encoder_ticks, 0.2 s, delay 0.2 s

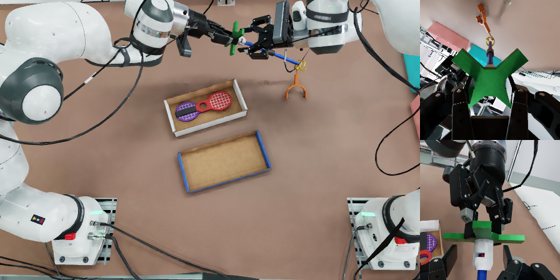R joints 7 23 26 -114 98 144 -148, 565 -46 244, 20 90 -39, 97 -12 22, 66. L joints -19 32 -16 -97 -76 137 -95, 572 -18 249, 0 -88 -48, 86 24 -45, 50. Camera -65 22 1036, 33 4 -94, 1 -100 -4
2125,2307,2349,754,3168,3691,369,66,1833,2409,1861,939,1179,3612,968,50

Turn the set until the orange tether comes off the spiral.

2126,2311,2346,753,3178,3701,362,66,1833,2404,1857,938,1178,3612,969,10
